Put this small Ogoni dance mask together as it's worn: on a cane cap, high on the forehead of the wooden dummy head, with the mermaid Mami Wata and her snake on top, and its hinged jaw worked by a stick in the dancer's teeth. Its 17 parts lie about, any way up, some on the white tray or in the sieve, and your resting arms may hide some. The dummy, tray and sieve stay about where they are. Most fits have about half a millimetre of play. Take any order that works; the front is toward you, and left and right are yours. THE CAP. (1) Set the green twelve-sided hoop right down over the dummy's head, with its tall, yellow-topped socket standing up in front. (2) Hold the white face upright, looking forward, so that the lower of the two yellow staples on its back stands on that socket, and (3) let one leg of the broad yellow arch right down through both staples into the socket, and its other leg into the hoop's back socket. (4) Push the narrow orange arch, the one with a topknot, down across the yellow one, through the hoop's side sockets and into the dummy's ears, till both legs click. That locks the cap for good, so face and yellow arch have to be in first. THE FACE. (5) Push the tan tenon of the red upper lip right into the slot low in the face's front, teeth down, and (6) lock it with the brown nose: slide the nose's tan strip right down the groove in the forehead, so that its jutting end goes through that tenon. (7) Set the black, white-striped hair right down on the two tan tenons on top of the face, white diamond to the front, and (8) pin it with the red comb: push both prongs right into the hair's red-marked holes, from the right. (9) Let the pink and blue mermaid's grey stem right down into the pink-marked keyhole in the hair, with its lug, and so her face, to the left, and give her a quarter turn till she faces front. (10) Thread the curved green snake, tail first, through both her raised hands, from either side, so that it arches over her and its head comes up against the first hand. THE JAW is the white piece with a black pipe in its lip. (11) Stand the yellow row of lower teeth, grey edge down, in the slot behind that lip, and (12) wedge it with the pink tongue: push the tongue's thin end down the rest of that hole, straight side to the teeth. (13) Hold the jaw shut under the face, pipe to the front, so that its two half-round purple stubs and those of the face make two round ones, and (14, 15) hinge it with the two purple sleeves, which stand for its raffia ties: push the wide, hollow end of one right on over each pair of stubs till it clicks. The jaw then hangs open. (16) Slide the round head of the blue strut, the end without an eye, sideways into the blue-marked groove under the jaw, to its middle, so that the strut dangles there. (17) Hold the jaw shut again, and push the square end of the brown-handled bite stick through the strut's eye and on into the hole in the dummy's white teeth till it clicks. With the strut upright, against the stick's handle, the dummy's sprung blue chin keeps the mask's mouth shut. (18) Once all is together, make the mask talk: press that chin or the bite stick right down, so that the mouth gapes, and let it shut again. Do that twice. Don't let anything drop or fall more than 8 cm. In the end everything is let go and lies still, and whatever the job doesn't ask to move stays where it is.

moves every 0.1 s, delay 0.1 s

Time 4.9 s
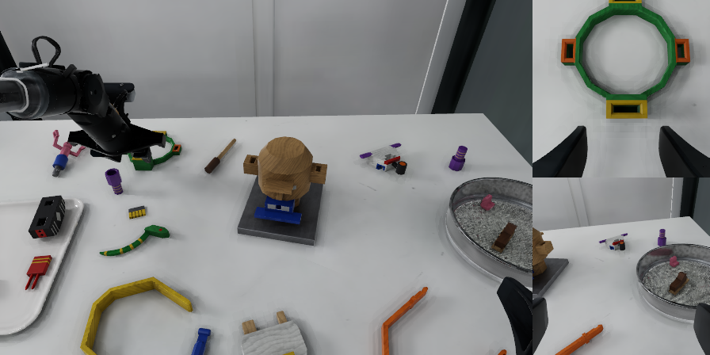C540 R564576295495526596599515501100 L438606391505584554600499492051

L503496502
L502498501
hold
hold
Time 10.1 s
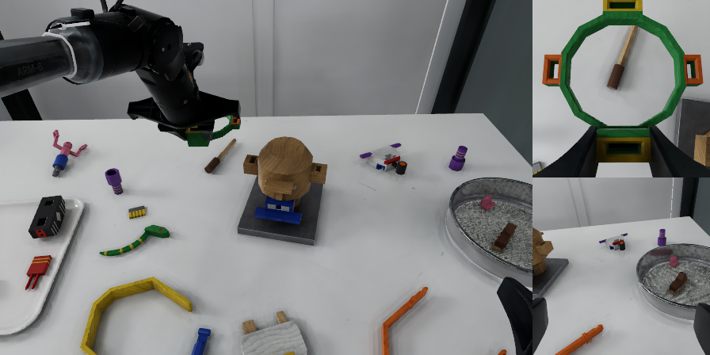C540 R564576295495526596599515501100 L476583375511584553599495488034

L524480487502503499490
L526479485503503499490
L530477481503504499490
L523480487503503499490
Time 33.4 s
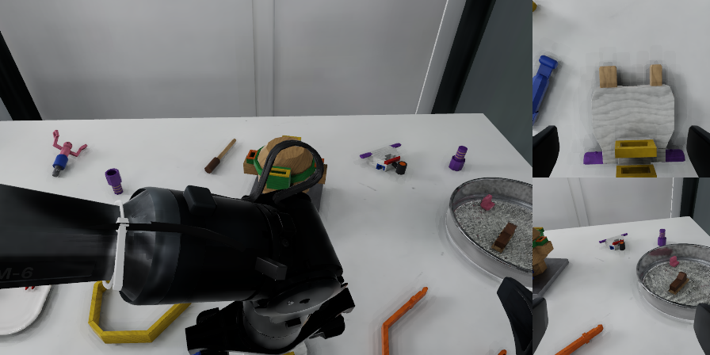C540 R564576295495526596599515501100 L503603299495596528597499523092

L506502495502498501500
L507501495502498501500
L507501495503498501500
L505500495502499501500
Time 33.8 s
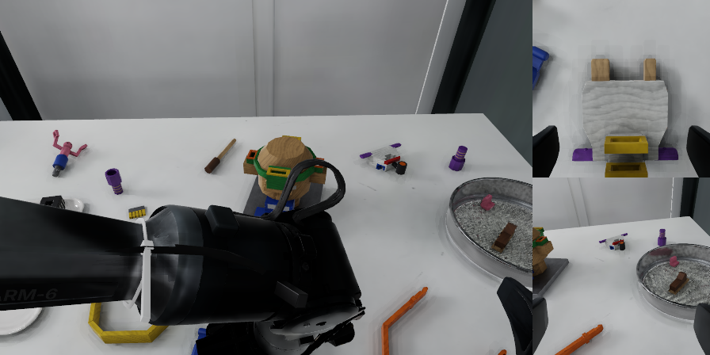C540 R564576295495526596599515501100 L505605298494595531597498526092

L502499497
L500499498
L500498498
L500498498
L500498499
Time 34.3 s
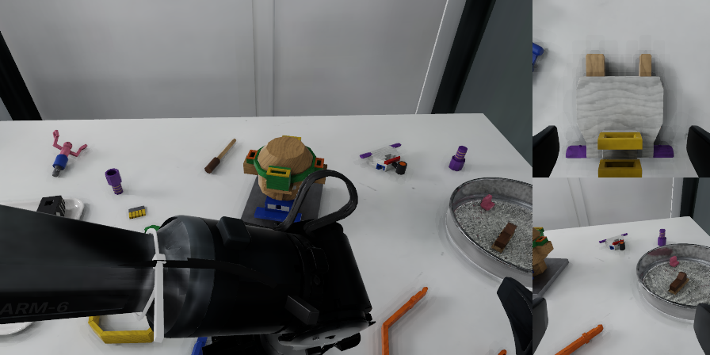C540 R564576295495526596599515501100 L506605297494595531597498526092

hold
hold
hold
hold
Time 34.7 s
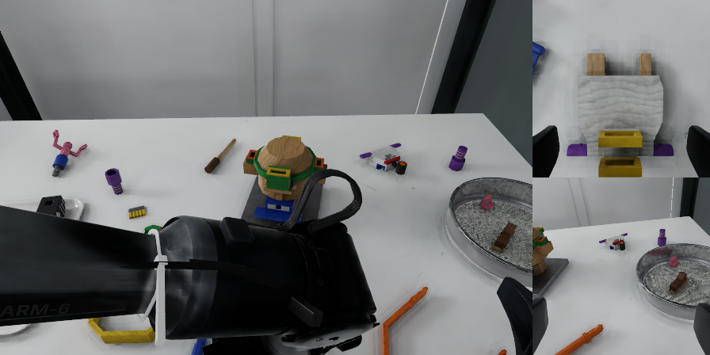C540 R564576295495526596599515501100 L506605297493595532597499526092

hold
L498509502
L497516504
L497518505
L498518504
L498515505
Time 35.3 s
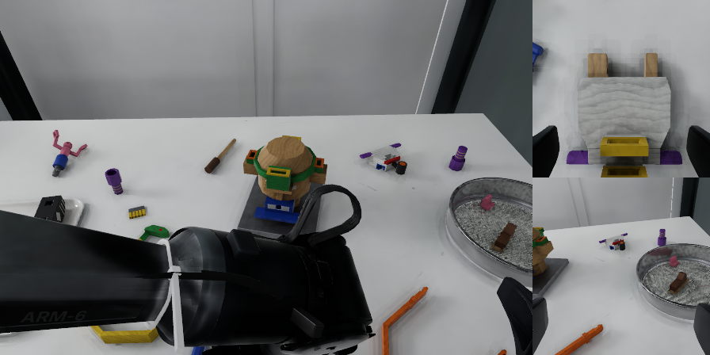C540 R564576295495526596599515501100 L505609297492595532597500525092

L498514505
L497513505
L498512504
L498511504
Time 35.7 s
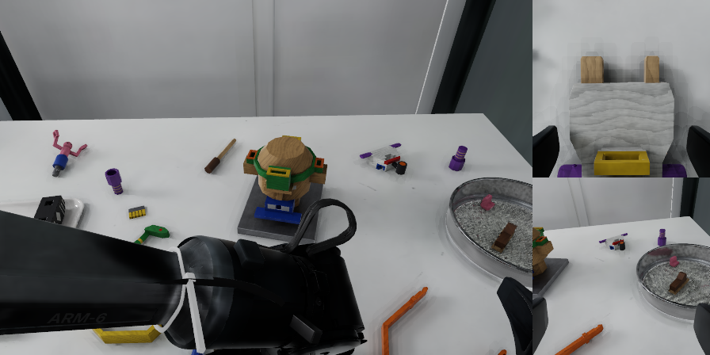C540 R564576295495526596599515501100 L505612298492595532597499525092

L498510503
L497510503
L497507503
L498505502
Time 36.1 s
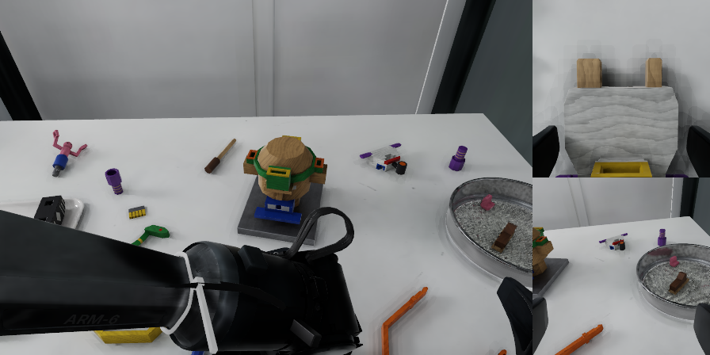C540 R564576295495526596599515501100 L505615299493594532597499525092

L498503501
L498503501
L498503501
L498503501
L498502501
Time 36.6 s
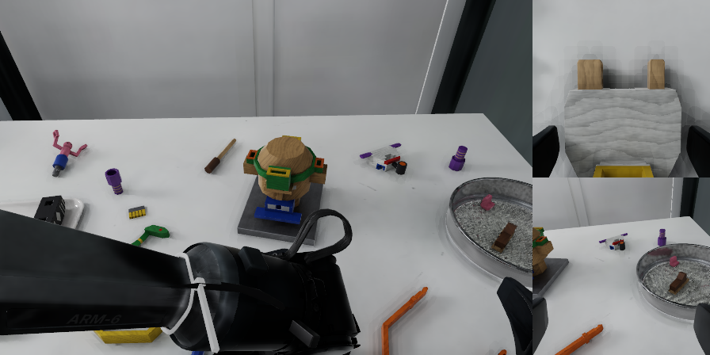C540 R564576295495526596599515501100 L505615299492595532597499525092

hold
L500501501500500500460
L500500500500500500460
L500500500500500500460
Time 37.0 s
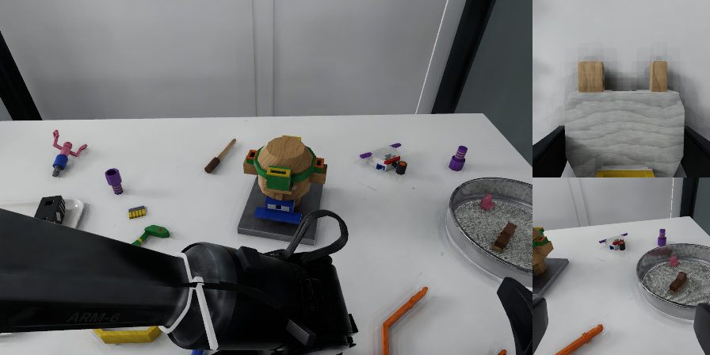C540 R564576295495526596599515501100 L505616299493595532597499525077

L500500500500500500460
L500500500500500500460
L500500500500500500460
hold
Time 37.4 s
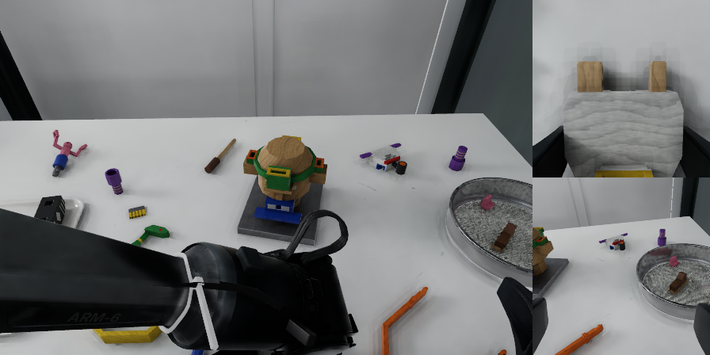C540 R564576295495526596599515501100 L505616299493595532597499526076

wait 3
L500490500499499499490
L499480499498499497490
L500469499495496491490
L502461498492495486490
R497494505502498497460 L504462498489494482490
R494489510504495493460 L505466499488494481490
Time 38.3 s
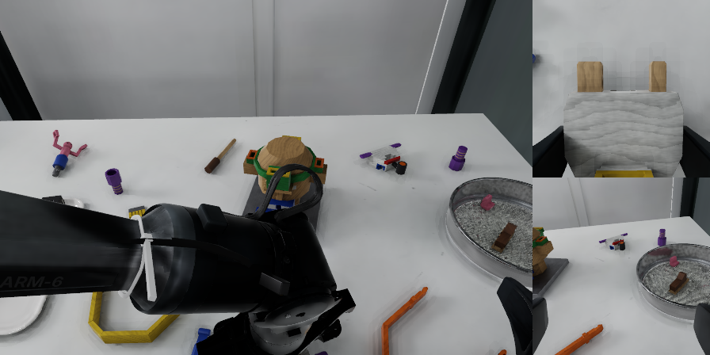C540 R564576295495526596599515501093 L505607300501596527595491531076

R486483515506491490464 L509470502489493481490
R479480518507487488483 L512472504489493480490
R472479518507484488494 L514471508490492480490
R467478518508482489500 L516469511491491480490
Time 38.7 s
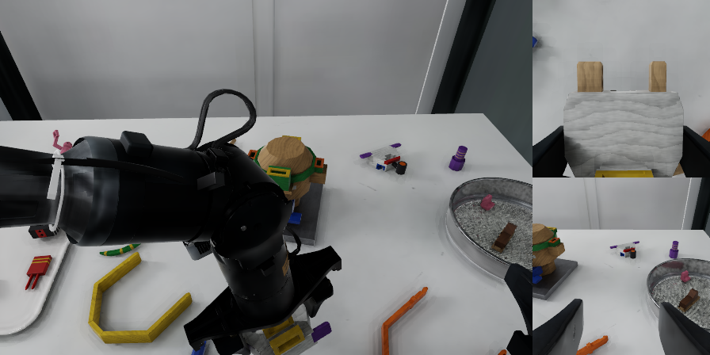C540 R559573300485523596599504514050 L505598302519597513587477544076

R463481516508480490500 L518465516492490479490
R460483513507479490500 L520461520493489479490
R457486510506479491500 L519458525494489479490
R456488509506478491500 L518457528494489479490
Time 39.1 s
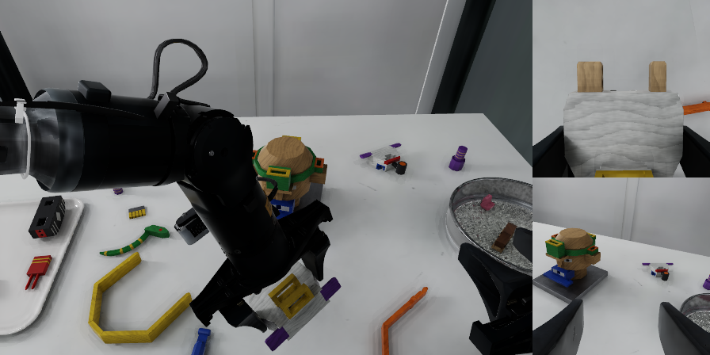C540 R547570303467521592593492535050 L509590309536593508574466558076

R470491506504485495500 L513468518496494485490
R468493504504484495500 L512472515496495486490
R462495503503482495500 L511475515495495486490
R455496502504480493500 L510480510496497489490
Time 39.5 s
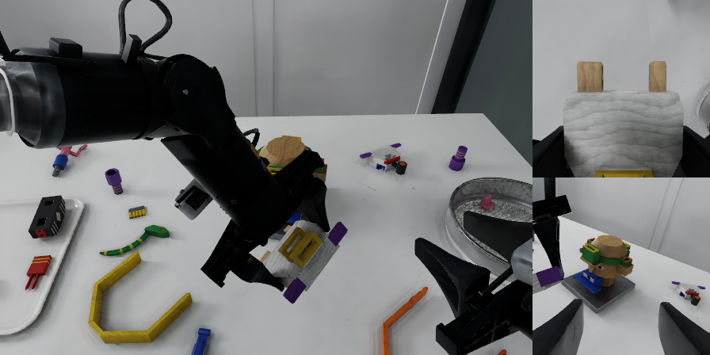C540 R539570304454521586586485549050 L511582315548588508563459566076

R455496501505480493500 L507486506498499493490
R468496501505486494500 L506491500500501497490
R473497501505489496500 L506492498
R475498501506490495500 L506492498
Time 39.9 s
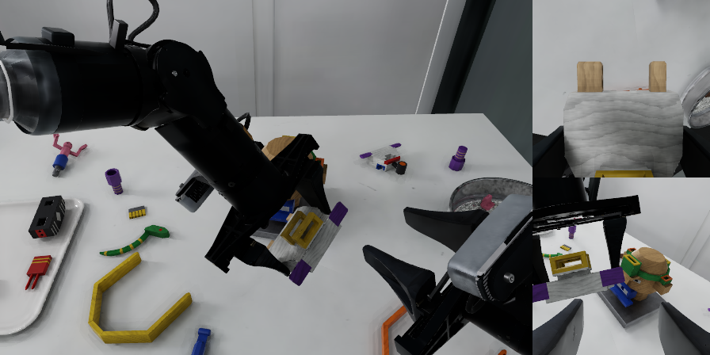C540 R526570304439523575572477566050 L512580318552585508559458569076

R477497501506491496500 L505493499
R481496501505492497500 L504494499
R486496501504495498500 L503496499
R488495501505495498500 L502497499
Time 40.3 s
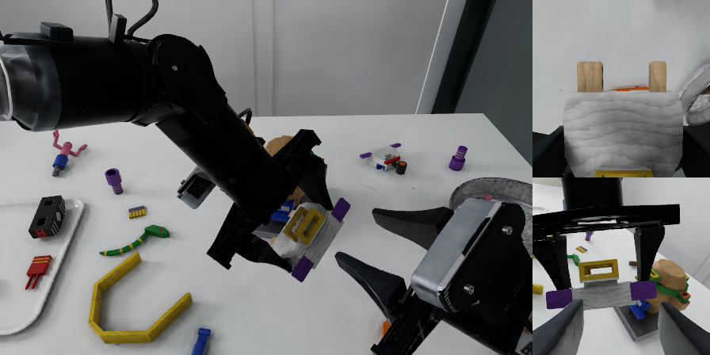C540 R521571304433524571564471571050 L513578318553584508559457568076

R489495500506495498500 L502499499
R489494501507495498500
R488494500508495498500
R488495500508495498500
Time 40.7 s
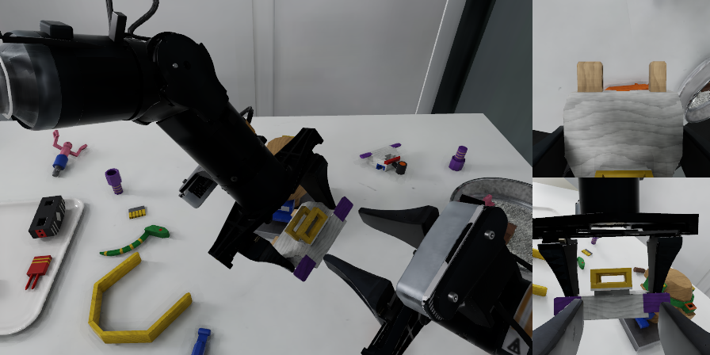C540 R518571303430522568559464572050 L513578318554584507559456568076

R490495500506496499500
R494495501504498500500
R497496501
R498495502
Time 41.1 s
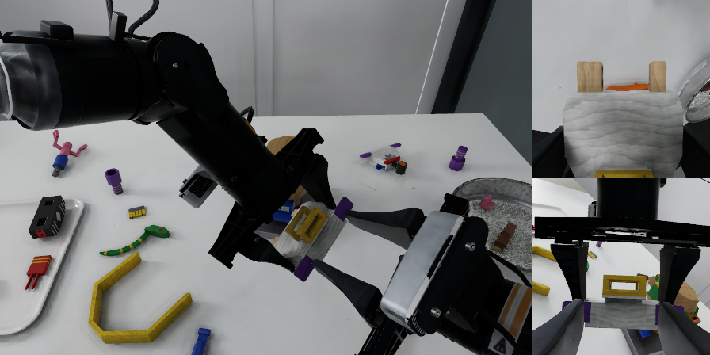C540 R516572303429522567556460573050 L513578318554584507559456568076

R498495502
R498496501
R498497501
R499498501
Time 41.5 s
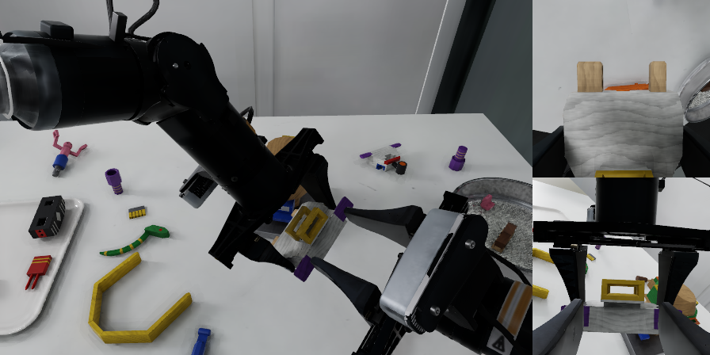C540 R515572303428520567556460573050 L513578318554584507559456568076

hold
hold
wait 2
R493500506500499501500
R488499510501499502500
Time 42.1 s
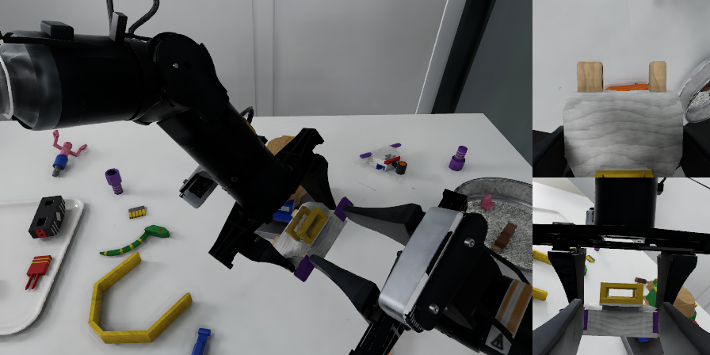C540 R515571304428520567556460572050 L513578318554584507559456568076

R487497511502499503500
R489500510
R491499509
R492500508
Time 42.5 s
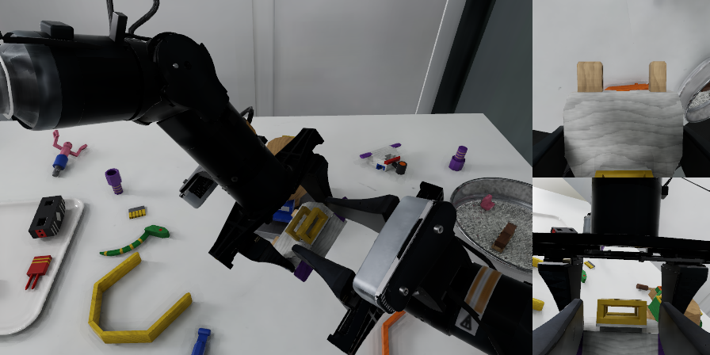C540 R511572308427518566556461573050 L513578318554584507559456568076

R493500507
R493501506
R494501505
R495501504
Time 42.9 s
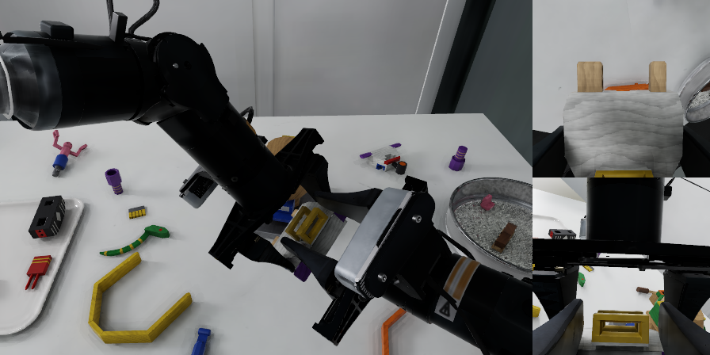C540 R508572310427518566556461573050 L513578318554584507559456568076

R496500504
R497500503
R499500502
hold
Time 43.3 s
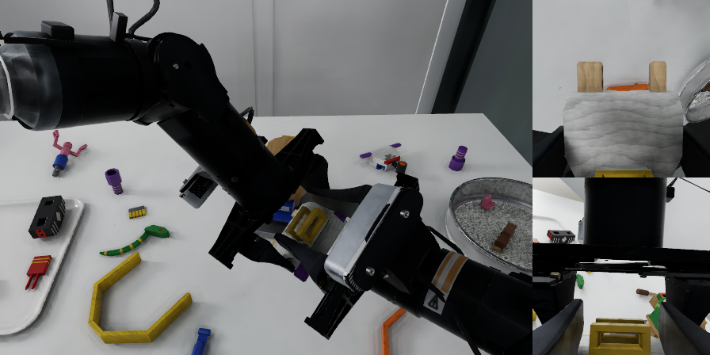C540 R507572311427517566556461573050 L513578318554584507559456568076

hold
hold
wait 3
R500500499500499500460
R499500499500499500460
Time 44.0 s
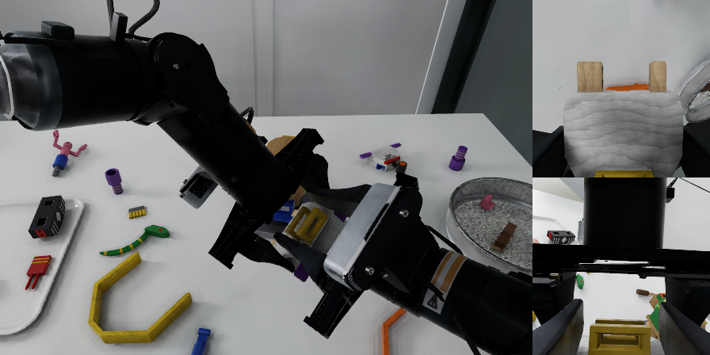C540 R507572311427517566556461573035 L513578318554584507559456568076

R499501499500499500466
R500500500500500500468
R500500500500500500468
R500500500500500500468
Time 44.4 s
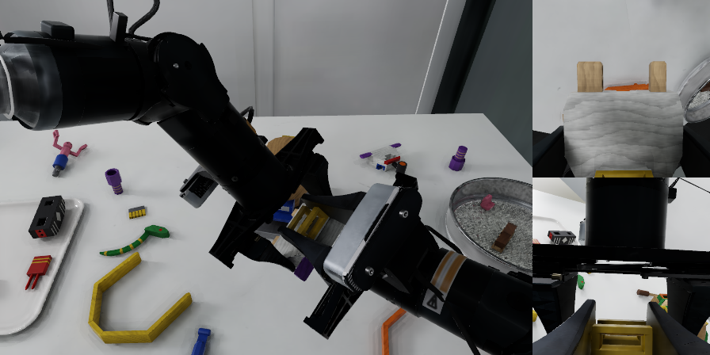C540 R507572311427517566556461573033 L513578318554584508559456568076

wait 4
L499500500500500500517
L500500500500500500517
L494492500500500500514
L488483499
